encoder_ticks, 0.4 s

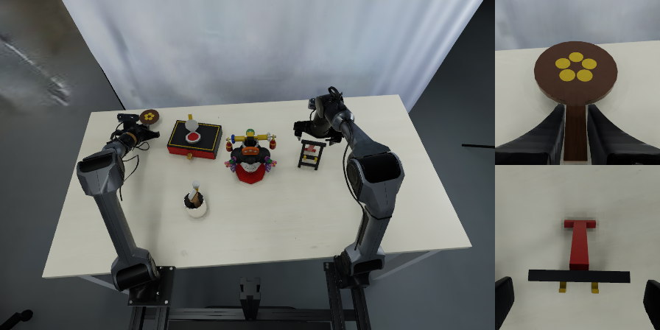R joints 10 111 -87 -4 61 24, 417 -253 148, 20 -5 -98, -26 -97 -1, 99. L joints 18 138 -85 60 -25 -46, 592 393 49, 86 -10 -50, -12 -99 0, 15. Camera -161 4 934, 53 -2 -85, -5 -100 -1
2157,3310,1054,2003,2747,2325,99,2255,3615,1082,2729,1761,1522,15

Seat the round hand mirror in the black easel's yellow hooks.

2118,3277,1083,2154,2747,2292,100,2184,3526,1113,2524,1868,1537,0
